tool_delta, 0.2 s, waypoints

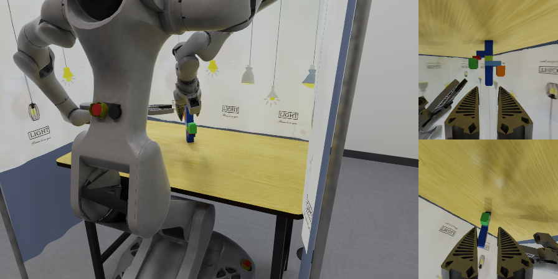R -85 365 1168, -4 76 65, -94 19 -27, 59. L -177 362 1258, 97 1 25, -25 1 97, 57. Camera 529, 0 38 93, 100 0 0

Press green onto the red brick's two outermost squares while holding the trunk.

R498497500501500500501 L497502497499500501502
